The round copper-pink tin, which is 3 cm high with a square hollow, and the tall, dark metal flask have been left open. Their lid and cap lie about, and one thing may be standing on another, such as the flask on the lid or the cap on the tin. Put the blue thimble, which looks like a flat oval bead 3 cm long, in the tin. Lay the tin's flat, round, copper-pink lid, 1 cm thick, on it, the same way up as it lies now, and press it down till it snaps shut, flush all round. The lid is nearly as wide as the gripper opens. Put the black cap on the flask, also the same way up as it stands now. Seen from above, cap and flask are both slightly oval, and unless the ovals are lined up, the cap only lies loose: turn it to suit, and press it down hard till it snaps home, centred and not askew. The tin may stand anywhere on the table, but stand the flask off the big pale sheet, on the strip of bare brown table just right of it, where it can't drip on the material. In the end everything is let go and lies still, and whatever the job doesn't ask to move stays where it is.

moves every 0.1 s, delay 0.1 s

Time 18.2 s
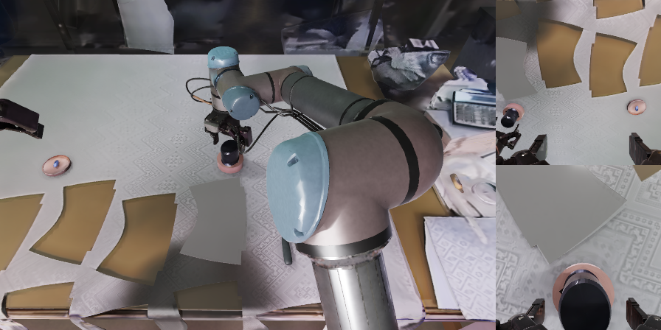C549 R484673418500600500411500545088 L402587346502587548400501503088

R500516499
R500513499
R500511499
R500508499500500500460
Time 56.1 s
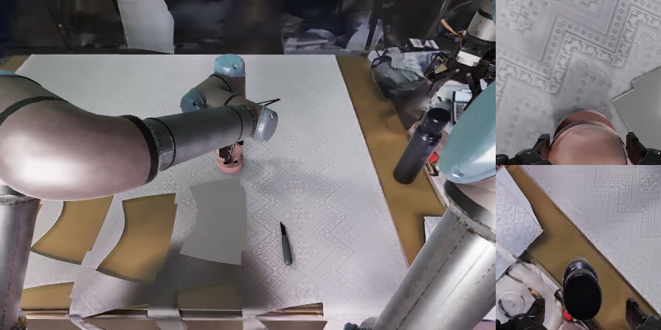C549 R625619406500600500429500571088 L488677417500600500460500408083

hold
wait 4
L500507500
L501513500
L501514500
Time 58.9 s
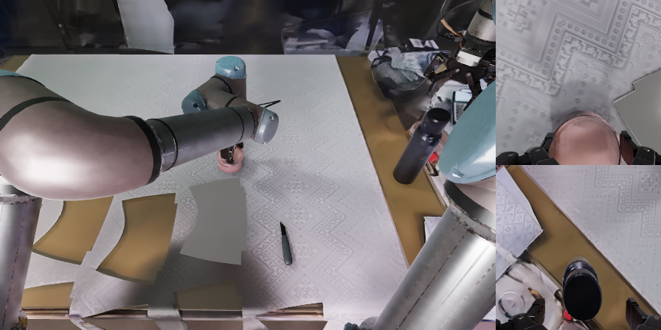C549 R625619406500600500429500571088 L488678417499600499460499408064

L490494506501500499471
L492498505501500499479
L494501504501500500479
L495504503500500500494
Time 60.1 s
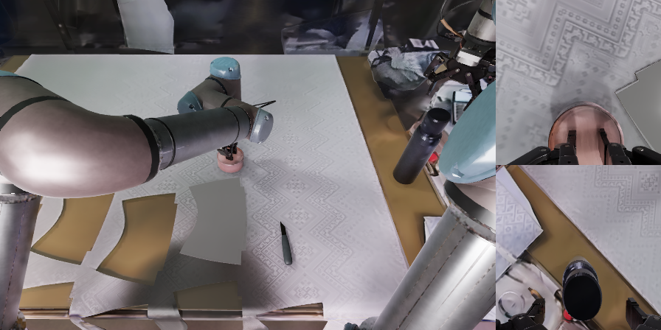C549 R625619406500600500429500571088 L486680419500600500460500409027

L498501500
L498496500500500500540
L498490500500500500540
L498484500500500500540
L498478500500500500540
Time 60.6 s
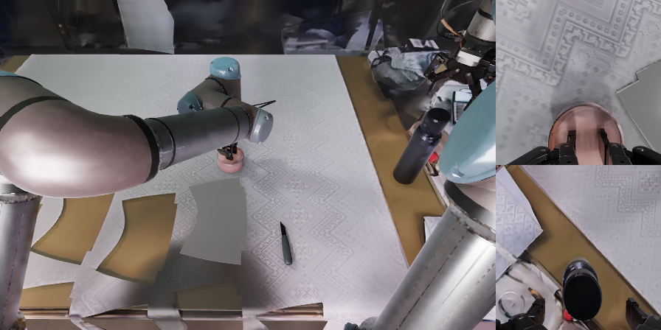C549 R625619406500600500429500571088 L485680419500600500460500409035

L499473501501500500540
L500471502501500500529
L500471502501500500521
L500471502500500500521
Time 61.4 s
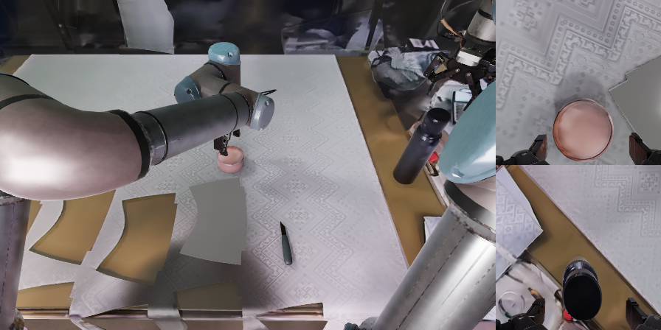C549 R625619406500600500429500571088 L485670419499600500460499409088

L500492501
L500494501
L500495501
L500497501
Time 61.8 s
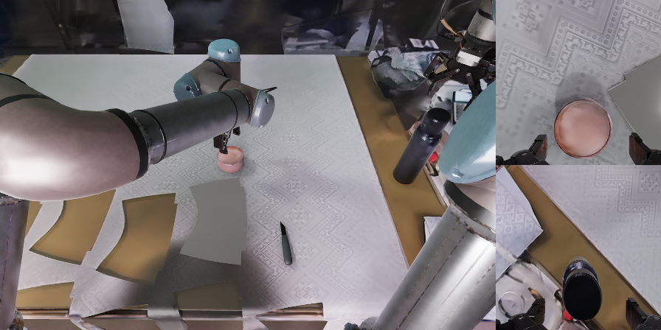C549 R625619406500600500429500571088 L485668419499600500460499409088

hold
hold
hold
hold
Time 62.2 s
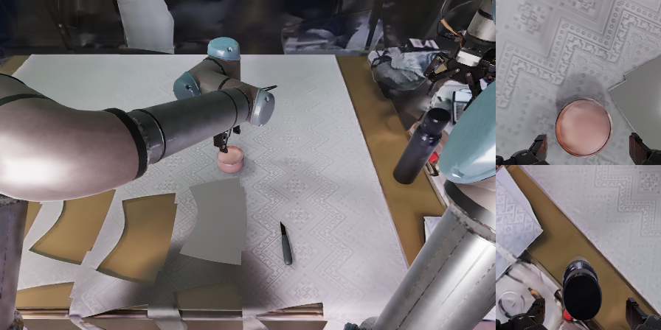C549 R625619406500600500429500571088 L485667419500600500460500409088

hold
hold
hold
hold
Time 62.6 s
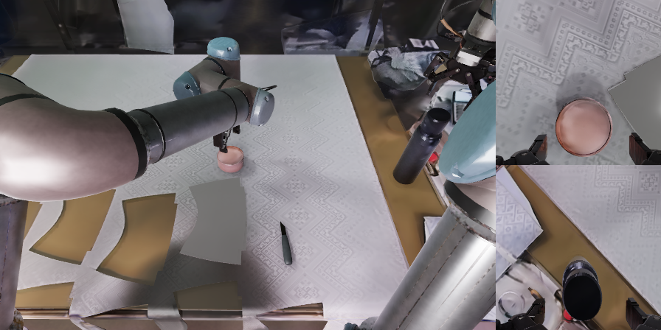C549 R625619406500600500429500571088 L485667419500600500460500409088

hold
hold
hold
hold
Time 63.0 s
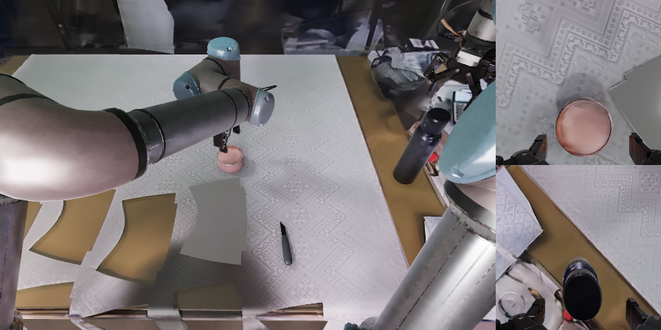C549 R625619406500600500429500571088 L485667419500600500460500409088

hold
hold
hold
hold
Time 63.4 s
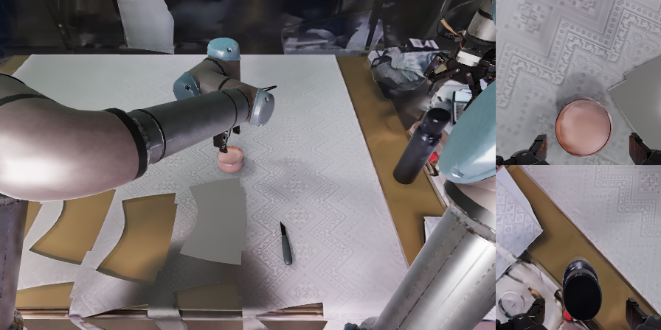C549 R625619406500600500429500571088 L485667419500600500460500409088

done
